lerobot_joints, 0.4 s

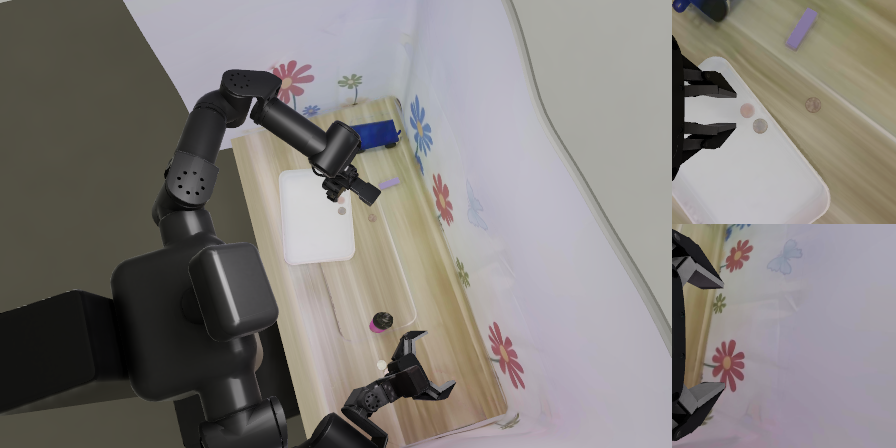R joints 7 -19 -18 -157 -58 73 -27, 419 -220 341, 93 16 -32, 15 -99 -3, 107. L joints -61 61 -80 -112 54 78 -13, 359 299 58, 1 0 -100, -81 -58 0, 34. Camera 190 -172 1430, 9 27 -96, 95 -32 0
{"right_j1.pos": 6.5, "right_j2.pos": -19.0, "right_j3.pos": -18.1, "right_j4.pos": -157.1, "right_j5.pos": -58.0, "right_j6.pos": 72.6, "right_j7.pos": -26.8, "right_grip.pos": 100, "left_j1.pos": -61.3, "left_j2.pos": 60.6, "left_j3.pos": -79.9, "left_j4.pos": -111.7, "left_j5.pos": 54.1, "left_j6.pos": 78.4, "left_j7.pos": -12.9, "left_grip.pos": 32}

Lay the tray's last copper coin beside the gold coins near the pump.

{"right_j1.pos": 6.5, "right_j2.pos": -19.0, "right_j3.pos": -18.1, "right_j4.pos": -157.1, "right_j5.pos": -58.0, "right_j6.pos": 72.6, "right_j7.pos": -26.8, "right_grip.pos": 100, "left_j1.pos": -59.2, "left_j2.pos": 58.6, "left_j3.pos": -82.6, "left_j4.pos": -107.4, "left_j5.pos": 50.7, "left_j6.pos": 73.8, "left_j7.pos": -13.4, "left_grip.pos": 32}
